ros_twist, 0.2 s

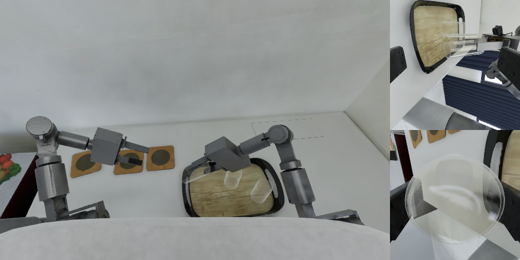R 423 -28 217, 1 74 -67, 1 -67 -74, 65. L 451 200 258, 1 -89 -45, -1 -45 89, 94. Base. Head 0 50. Camera 60 -2 871, 65 -1 -76, -1 -100 0

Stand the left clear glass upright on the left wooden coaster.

right_twist: {linear: {x: 0.011, y: -0.001, z: 0.044}, angular: {x: 0.83, y: 0.00, z: 0.03}}
right_gripper: {position: 0.058}
left_twist: {linear: {x: -0.016, y: -0.106, z: 0.009}, angular: {x: -0.53, y: -0.01, z: -0.01}}
left_gripper: {position: 0.094}
cmd_vel: {linear: {x: 0.000, y: 0.000}, angular: {z: 0.00}}
head: {pan: 0.00, tilt: 0.00}
